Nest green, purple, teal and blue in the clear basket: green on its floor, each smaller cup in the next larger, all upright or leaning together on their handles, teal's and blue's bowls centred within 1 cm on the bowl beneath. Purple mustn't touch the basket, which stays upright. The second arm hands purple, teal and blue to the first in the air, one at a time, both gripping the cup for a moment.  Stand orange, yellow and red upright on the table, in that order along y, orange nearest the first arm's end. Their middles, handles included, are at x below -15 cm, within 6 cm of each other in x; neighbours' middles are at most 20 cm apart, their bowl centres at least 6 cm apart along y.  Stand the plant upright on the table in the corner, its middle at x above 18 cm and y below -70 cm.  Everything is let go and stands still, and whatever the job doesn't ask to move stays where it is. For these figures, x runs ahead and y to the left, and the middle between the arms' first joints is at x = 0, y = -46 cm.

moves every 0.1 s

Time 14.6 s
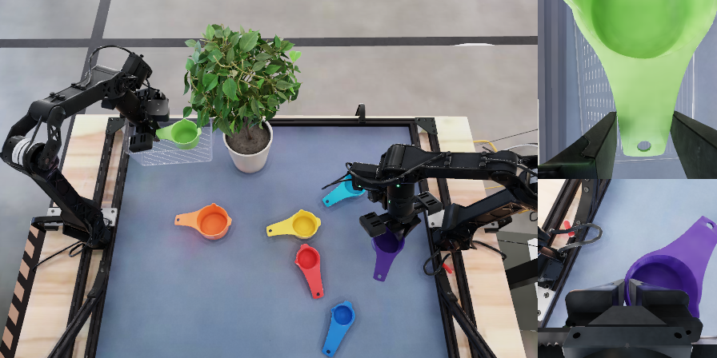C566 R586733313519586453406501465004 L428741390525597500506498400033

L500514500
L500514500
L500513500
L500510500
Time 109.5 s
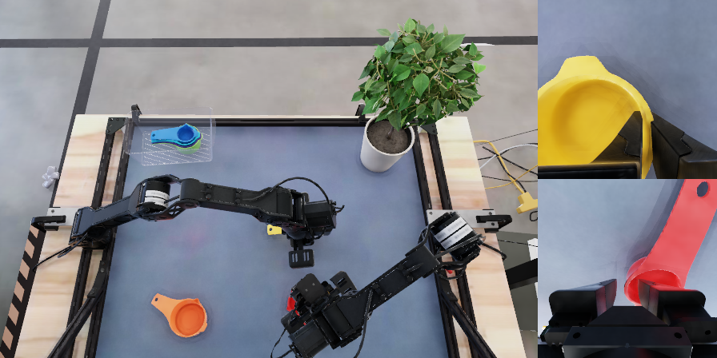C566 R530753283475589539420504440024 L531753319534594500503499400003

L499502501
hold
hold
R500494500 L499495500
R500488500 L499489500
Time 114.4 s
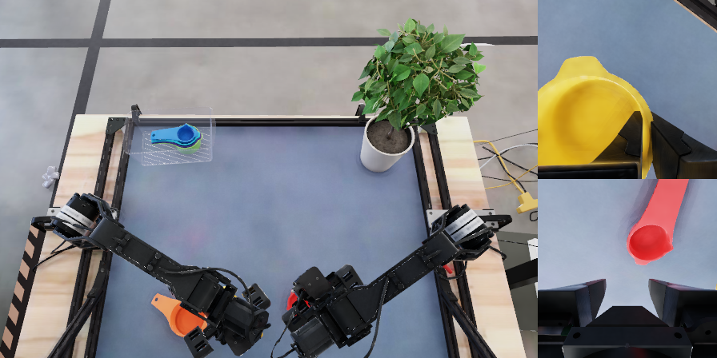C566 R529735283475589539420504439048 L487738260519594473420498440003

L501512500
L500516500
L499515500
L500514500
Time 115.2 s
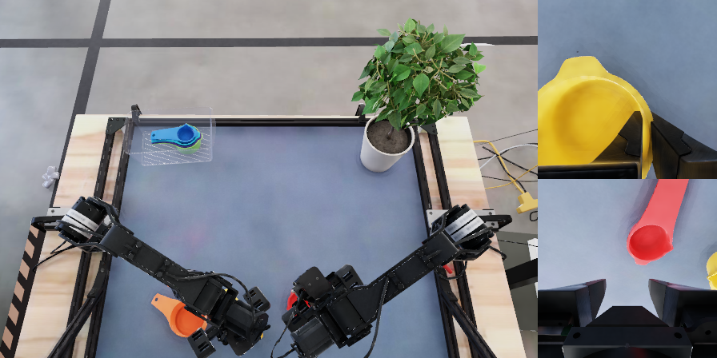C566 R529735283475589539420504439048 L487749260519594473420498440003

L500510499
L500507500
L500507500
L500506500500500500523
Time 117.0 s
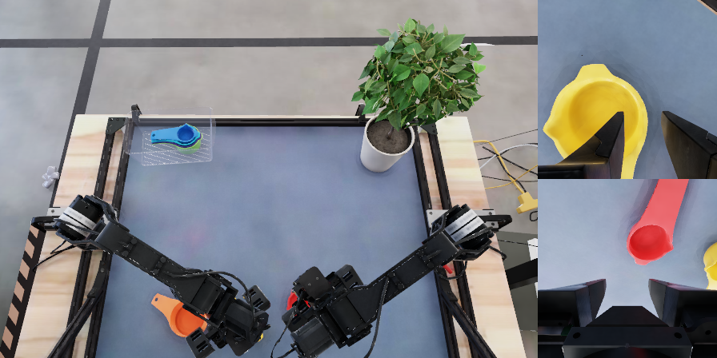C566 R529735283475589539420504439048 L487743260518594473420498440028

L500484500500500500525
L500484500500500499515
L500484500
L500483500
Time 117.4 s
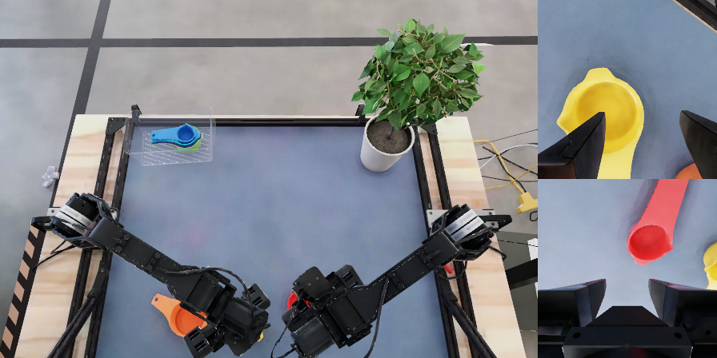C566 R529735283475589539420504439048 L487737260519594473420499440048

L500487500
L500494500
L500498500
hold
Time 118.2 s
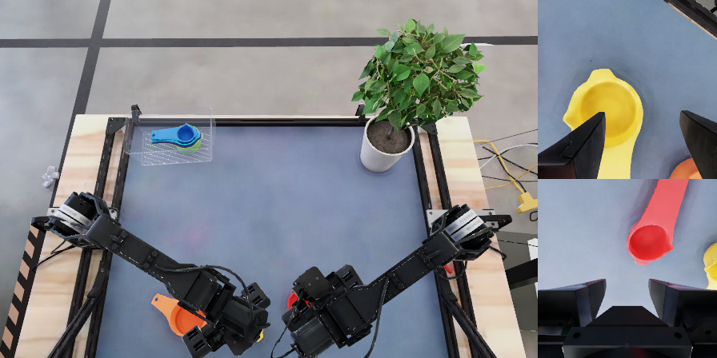C566 R529735283475589539420504439048 L487735260519594473420499440048

hold
hold
hold
hold
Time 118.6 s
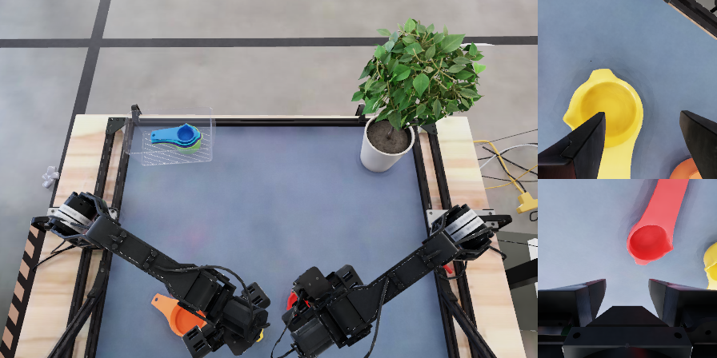C566 R529735283475589539420504439048 L487735260519594473420499440048

hold
hold
hold
hold
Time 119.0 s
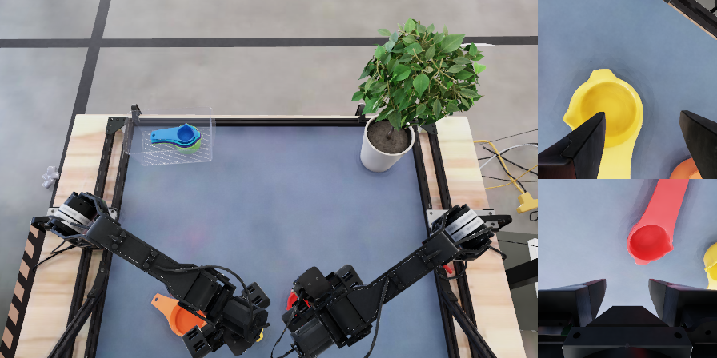C566 R529735283475589539420504439048 L487735260519594473420499440048

done
